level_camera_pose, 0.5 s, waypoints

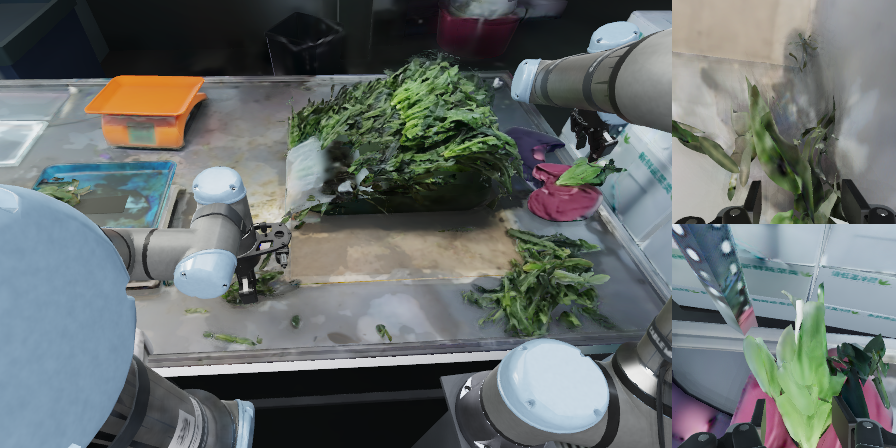R 638 585 726, 37 93 7, 17 0 -99, 49. L -179 703 402, -1 100 0, 21 0 -98, 57. Camera 725, 1 77 64, 100 -1 0
R659646431537593507517500401049 L455676350499600500521500402057

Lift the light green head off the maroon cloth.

R663661433537593504513500401050 L455661350499600500521500402054
